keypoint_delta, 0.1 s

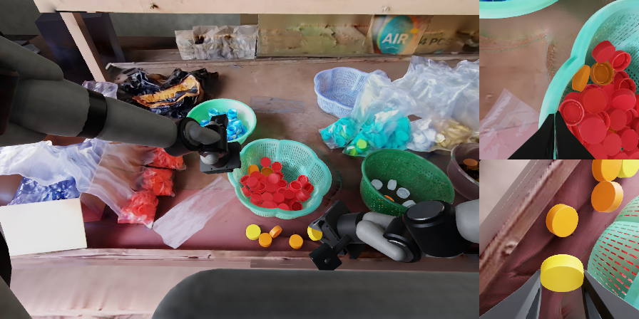R 184 517 264, -38 85 38, -59 -53 61, 34. L -21 478 440, 32 83 45, 95 -30 -12, 1. Base. Camera 564, 0 72 69, 100 0 0

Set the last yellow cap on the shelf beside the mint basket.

R503508495494498502500502497 L500500500496501501504499499 B500500500
